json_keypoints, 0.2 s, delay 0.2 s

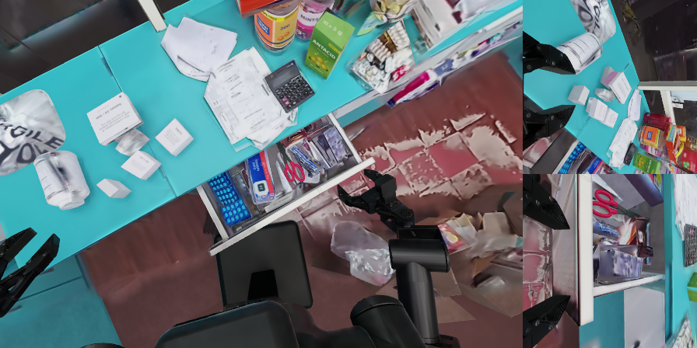R 307 -387 -89, 66 24 -72, 34 -94 0, 103. L 263 442 202, 74 -32 -59, -38 -93 2, 55. Camera 248 -69 769, 14 -1 -99, -16 -99 -1
{"right": {"points": [228.0, -415.1, -3.1, 285.9, -328.7, -88.9, 327.5, -444.4, -89.3]}, "left": {"points": [174.2, 480.4, 272.7, 249.4, 407.7, 203.0, 277.5, 476.9, 201.3]}}

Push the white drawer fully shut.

{"right": {"points": [255.1, -405.0, -0.8, 313.3, -318.1, -85.8, 355.8, -433.5, -85.8]}, "left": {"points": [174.5, 479.4, 272.1, 249.8, 407.1, 202.5, 277.7, 475.6, 200.7]}}
